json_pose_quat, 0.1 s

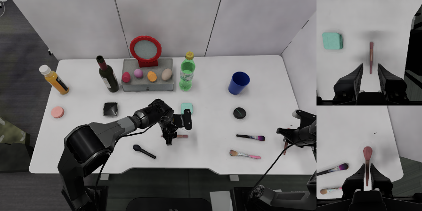R 230 -475 52, 16 -6 -99, -40 -92 0, 13. L 258 -5 57, 0 -16 -99, -100 -2 0, 39. Camera 0 9 854, 43 5 -90, 2 -100 -5
{"right": {"position": [0.230, -0.475, 0.052], "rotation": [0.016, 0.975, -0.205, 0.083], "gripper": 0.013}, "left": {"position": [0.258, -0.005, 0.057], "rotation": [0.057, 0.711, -0.699, 0.057], "gripper": 0.039}}

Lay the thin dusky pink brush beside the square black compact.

{"right": {"position": [0.232, -0.476, 0.058], "rotation": [0.017, 0.975, -0.205, 0.086], "gripper": 0.009}, "left": {"position": [0.255, -0.014, 0.068], "rotation": [0.062, 0.703, -0.705, 0.066], "gripper": 0.032}}
